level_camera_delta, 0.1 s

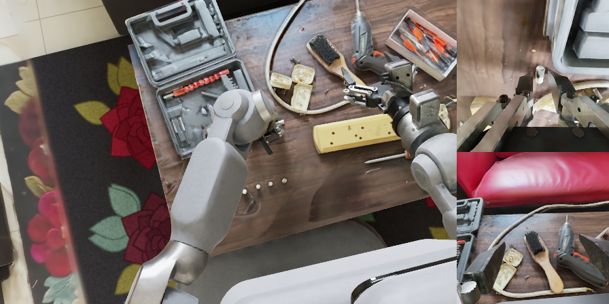R 268 1079 334, -28 59 76, 94 0 35, 88. L 114 1262 247, 31 94 14, -40 0 92, 20. Camera 1274, 0 99 14, 100 0 0

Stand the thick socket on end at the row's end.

L501501499500500500499
